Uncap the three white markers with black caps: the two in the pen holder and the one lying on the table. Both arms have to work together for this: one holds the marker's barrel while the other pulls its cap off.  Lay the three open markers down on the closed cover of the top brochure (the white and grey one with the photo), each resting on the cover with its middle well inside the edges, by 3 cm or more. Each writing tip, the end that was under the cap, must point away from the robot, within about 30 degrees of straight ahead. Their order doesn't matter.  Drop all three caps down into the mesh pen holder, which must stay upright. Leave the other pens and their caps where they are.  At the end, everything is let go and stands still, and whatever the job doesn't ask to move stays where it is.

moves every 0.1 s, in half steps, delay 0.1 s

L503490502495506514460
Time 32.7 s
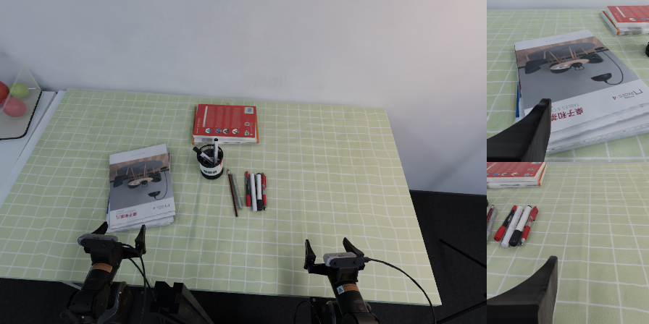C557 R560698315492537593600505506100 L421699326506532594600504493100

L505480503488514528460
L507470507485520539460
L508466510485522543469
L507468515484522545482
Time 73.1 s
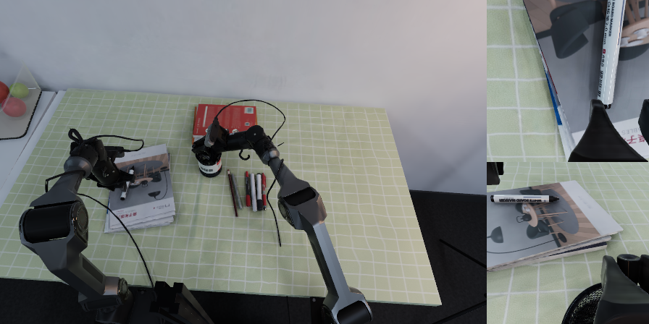C557 R462701395411543515514494599014 L405711361501600504600499493030

R496504499499502497486
R497504498501500498486
R498504499501500498486
hold
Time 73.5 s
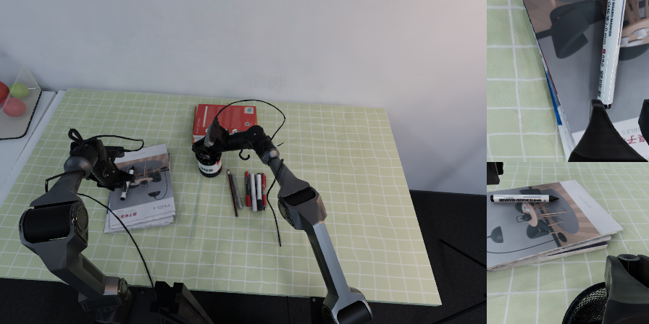C557 R462701395411543515514494599014 L405711361501600504600499493030

hold
hold
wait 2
R495474497495506504490 L520494492504502491511
R489446495492510509490 L537488485506504480511
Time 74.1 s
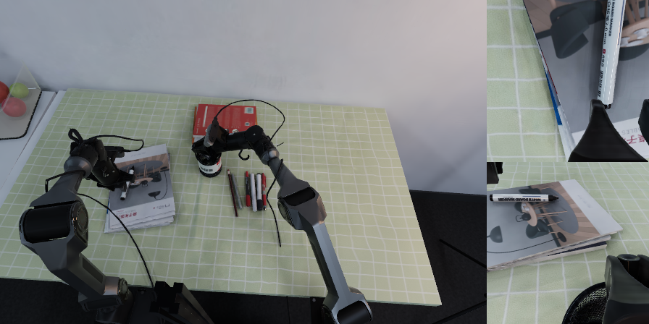C557 R462701395411543516515494599014 L405711361502600505600499493034

R485422494488514514490 L554486479509504472506
R481402492490514518490 L562486477509504470500
R481394492489514519490 L564484478512504469500
R481394492489516519490 L562482480512506469500
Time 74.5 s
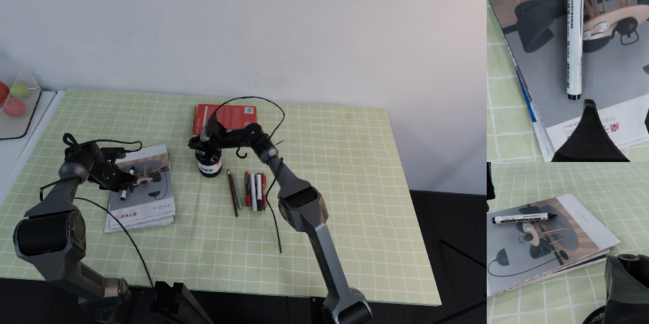C557 R459690394410540520522501598014 L413707358516598511598485490040

R481398492487516518490 L561480482514506469500
R483400493489516519490 L560478483514504469500
R486414495490512518490 L561474486516504470500
R489426495494510513490 L561472486519504469500
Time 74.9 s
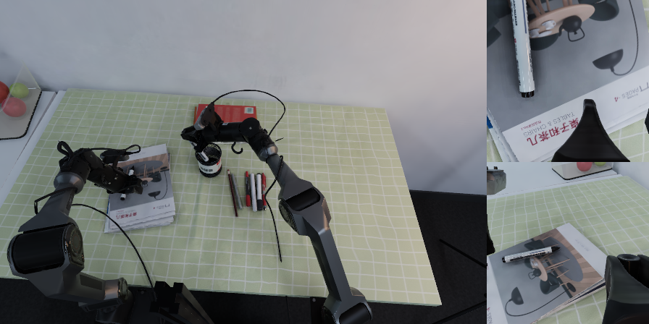C557 R456679392410535524529508595014 L422703355531594517595471486040

R489442495495506511490 L558470487520504470500
R492450494493506510490 L556468490520502470500
R488450492486508513490 L552464492522500472500
R483450486481510514490 L551462494525500471500
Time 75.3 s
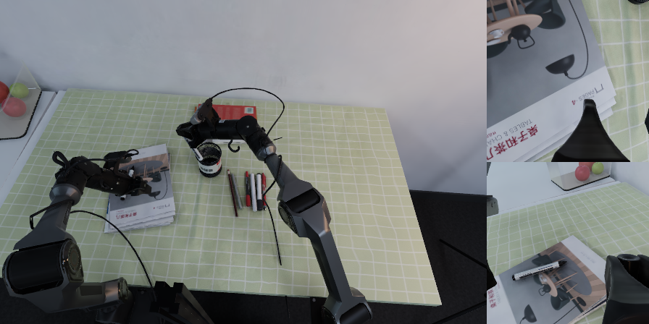C557 R454673391409533526532515593014 L431698353546585526589459480040

R478452480473512518490 L547462496525500471500
R471456472466514520490 L544460496527498472500
R470476470461516521490 L540458498527498475500
R472490471455516523490 L537458499527496475500
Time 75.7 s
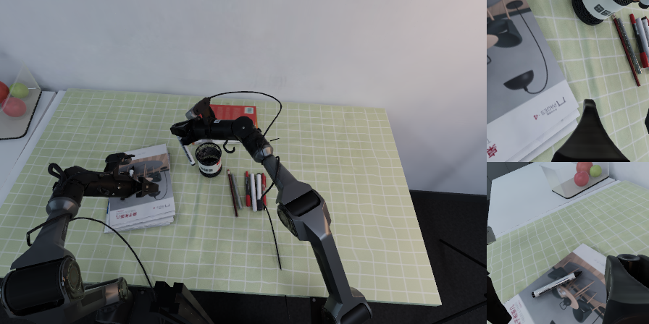C557 R450669388409531528538535586014 L439689351559571539581448472040

R476506471455518523490 L523474502519496484500
R479514471455518520490 L510488502510496490500
R485518473459520518490 L502498504503498495500
R490516476463518515490 L501504503
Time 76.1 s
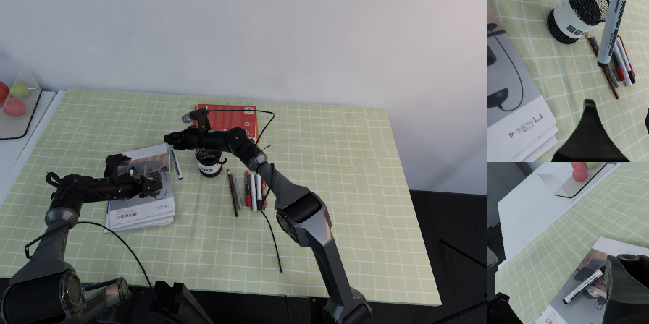C557 R446674383410531529542556572014 L442685351563564544577445468040

R494510481471516514490 L501504503
R497504486478512511490 L501504503
R500498490482510509490 L501504503
R500494493484510509490 L499504502
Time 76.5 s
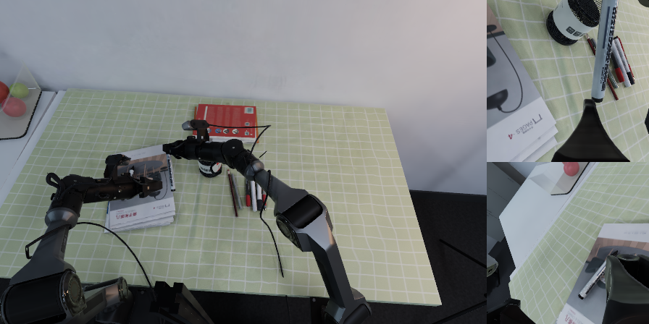C557 R445680379411533532545569556014 L442685351564563545577445468040

R500494493487508508490
R498494492490508508490
R498494492490506508490
R498494492490506508490
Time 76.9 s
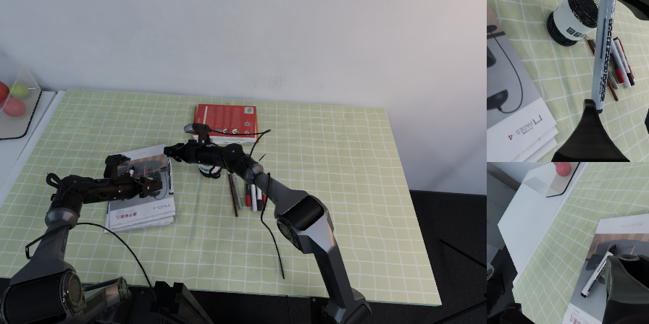C557 R446682378412534534547573549014 L442686351564563545577445468040

R499488494494504505490
R499484497497502505490
R500480500
R499480502
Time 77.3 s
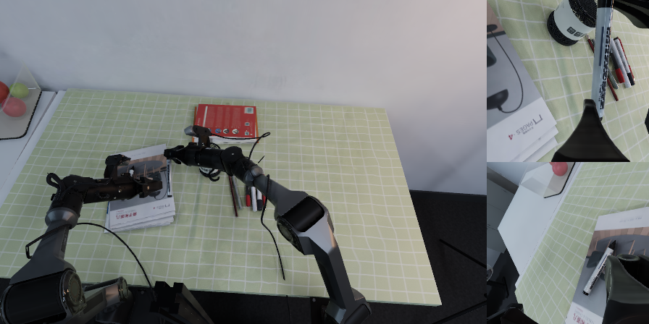C557 R446683377413535534548575546014 L442686351564563545577445468040

R499482502
R499480502
R500482500
R498484499
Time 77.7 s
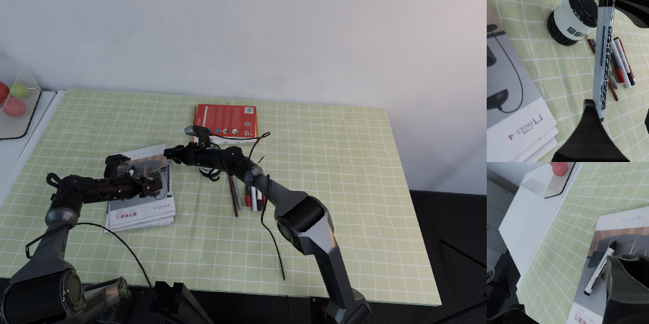C557 R446683377413534534547576545014 L442686351564563545577445468040

R498488499
R497492501
R497494501
hold
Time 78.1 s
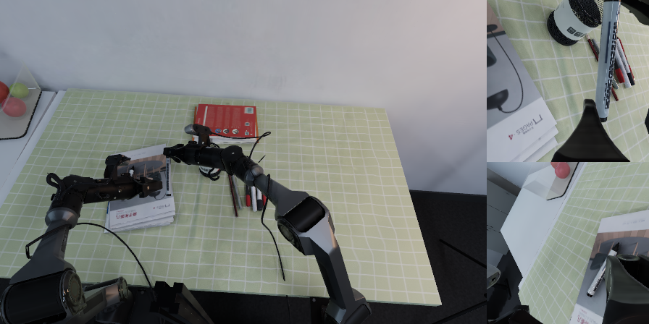C557 R446681377412533535547576545014 L442686351564563545577445468040

hold
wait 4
L514512512
L524520522
L528524527500498500500
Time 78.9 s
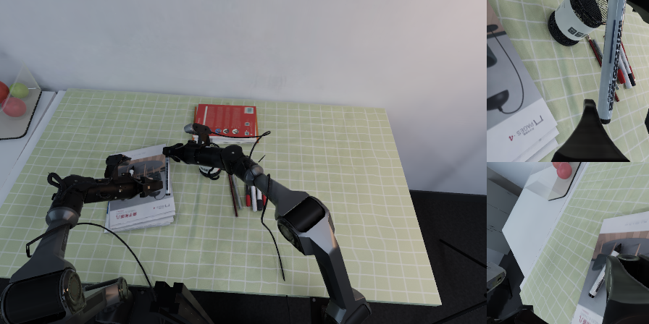C557 R445680377412533534546576546014 L443687352563563545577444469040

L521516519
L519514515
L518514513
L519512511
